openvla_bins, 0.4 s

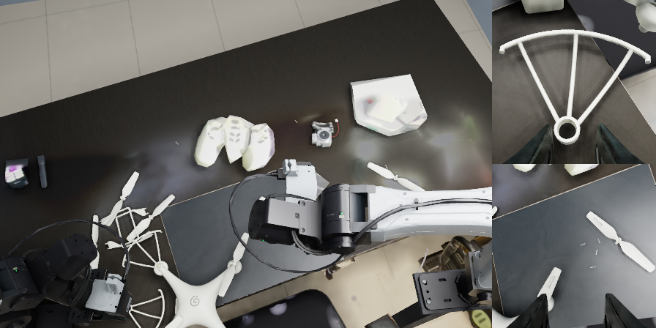R 60 94 878, -27 -2 96, 96 1 27, 37. L -244 286 964, 62 48 62, -16 85 -49, 30. Camera 1010, -1 -43 -90

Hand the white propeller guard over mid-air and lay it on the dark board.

128 128 128 128 128 128 93 128 128 128 128 128 129 76
